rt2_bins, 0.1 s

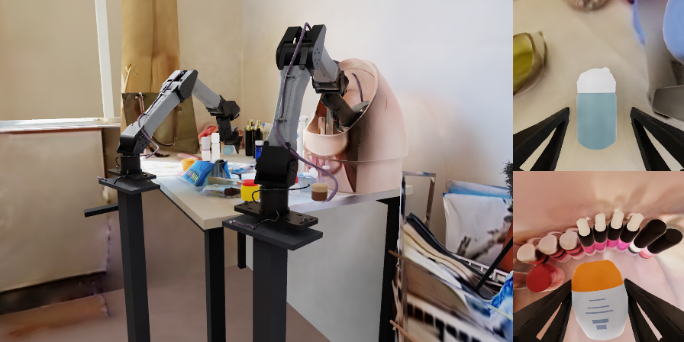R 510 -247 149, 62 -35 -70, -50 -87 -1, 65. L 576 462 22, 45 30 -84, 53 -85 -2, 80. Camera -655 -873 305, 71 67 -20, 69 -73 0

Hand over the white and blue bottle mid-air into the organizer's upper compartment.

0 128 128 127 128 128 128 110 128 128 128 128 128 128 25
